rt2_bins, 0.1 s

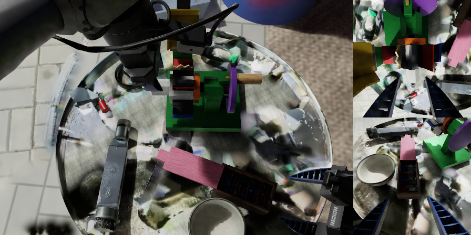R 288 -171 81, 26 72 -64, 94 -34 0, 74. L 498 82 150, 0 -23 -97, -100 -2 0, 48. Camera 126 34 797, 41 1 -91, 3 -100 0

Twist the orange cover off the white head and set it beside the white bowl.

0 128 128 128 128 128 128 69 129 127 125 128 128 128 135
